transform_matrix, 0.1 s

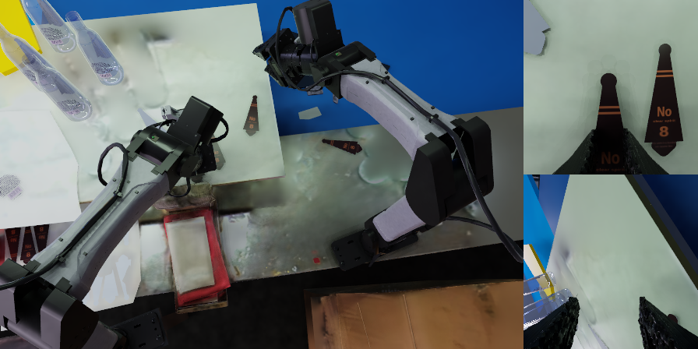R 446 -195 185, 65 39 -66, -55 -35 -75, 47. L 299 22 134, 33 -6 -94, -16 -99 1, 21. Camera 15 -11 851, 27 -12 -96, -35 -93 2
right matrix: 0.526 -0.553 0.646 0.446 -0.851 -0.353 0.390 -0.195 0.012 -0.755 -0.656 0.185; gripper: 0.047
left matrix: 0.929 -0.162 0.334 0.299 -0.149 -0.987 -0.064 0.022 0.340 0.010 -0.940 0.134; gripper: 0.021

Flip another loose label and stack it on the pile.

right gripper: 0.048
left matrix: 0.934 -0.155 0.323 0.298 -0.146 -0.988 -0.051 0.025 0.327 0.000 -0.945 0.131; gripper: 0.015
